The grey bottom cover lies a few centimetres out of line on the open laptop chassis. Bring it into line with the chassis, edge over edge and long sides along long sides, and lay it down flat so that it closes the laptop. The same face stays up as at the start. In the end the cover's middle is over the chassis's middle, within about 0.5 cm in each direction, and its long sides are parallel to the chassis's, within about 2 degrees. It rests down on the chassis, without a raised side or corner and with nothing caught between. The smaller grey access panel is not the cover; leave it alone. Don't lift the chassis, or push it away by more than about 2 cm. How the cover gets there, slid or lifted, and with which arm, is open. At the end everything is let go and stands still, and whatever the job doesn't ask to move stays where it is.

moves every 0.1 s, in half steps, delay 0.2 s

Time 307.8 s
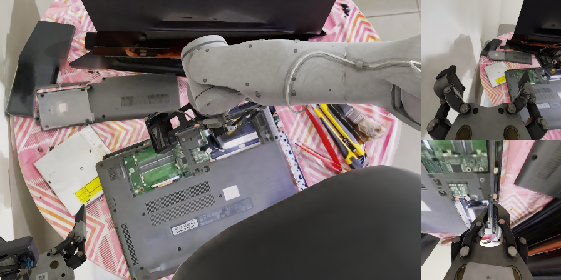C577 R504746316501600498466503594008e575656305 L434699270472525593596499529121e465673132

R508500512
R508500512e500488504
R505500508e500488504
R507500511
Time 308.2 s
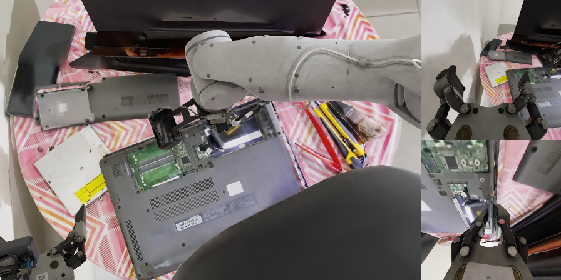C577 R505746318501600497465503594008e575655305 L434699270472525593596499529121e465673132

R507500511
R505500508
R505500504
hold
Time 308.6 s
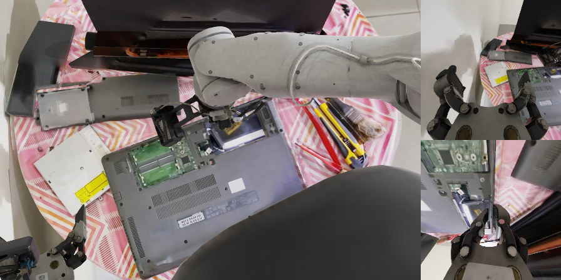C577 R506746319501600497465503594008e575654305 L434699270472525593596499529121e465673132

hold
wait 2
R500500500500498500516
R500500500500498500516
R500494500500500500513
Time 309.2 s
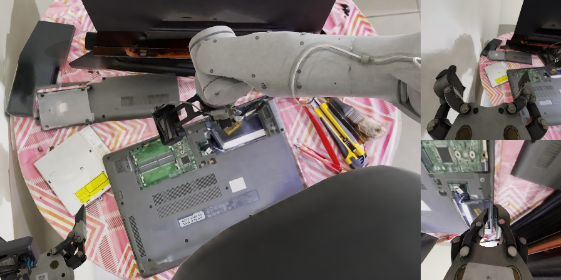C577 R506746319501600498465503594010e576654305 L434699270472525593596499529121e465673132

R498488499
R499462497
R498438499
R505420504
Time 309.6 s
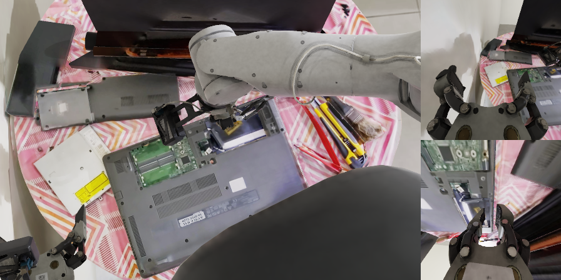C577 R507742319502600497465503594022e578651306 L434699270472525593596499529121e465673132

R514414503
R525426503
R528442504
R520470503e519468505
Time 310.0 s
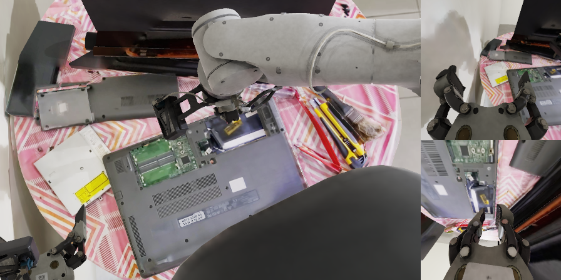C577 R509729319501600497465503594022e582646308 L434699270472525593596499529121e465673132

R506488502e505478504
hold
hold
hold
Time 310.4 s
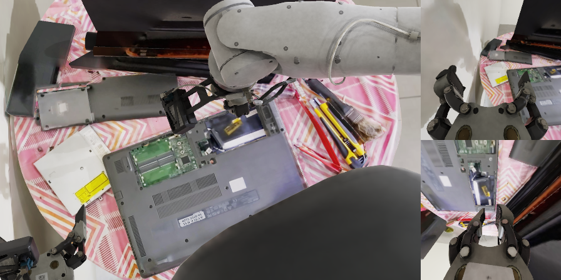C577 R512725320501600498465502594022e585641309 L434699270472525593596499529121e465673132

hold
hold
hold
hold
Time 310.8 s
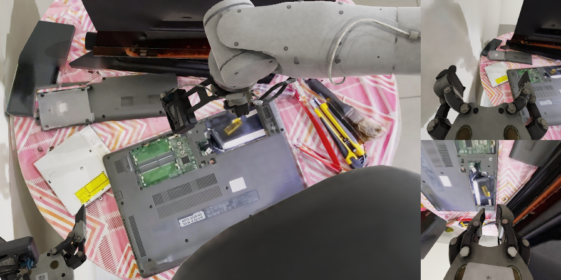C577 R512725319501600498465503594022e585641309 L434699270472525593596499529121e465673132

hold
hold
hold
hold
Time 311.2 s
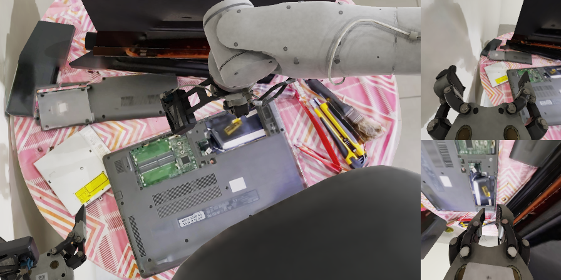C577 R512725319501600498465503594022e585641309 L434699270472525593596499529121e465673132

hold
hold
hold
hold
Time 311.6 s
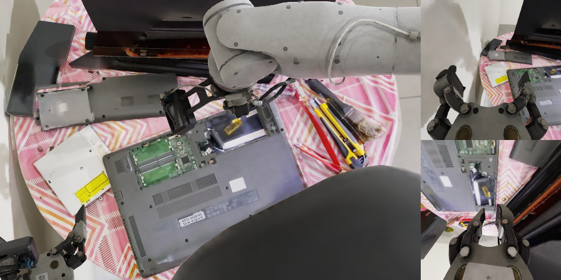C577 R512725319501600498465503594022e585641309 L434699270472525593596499529121e465673132

done
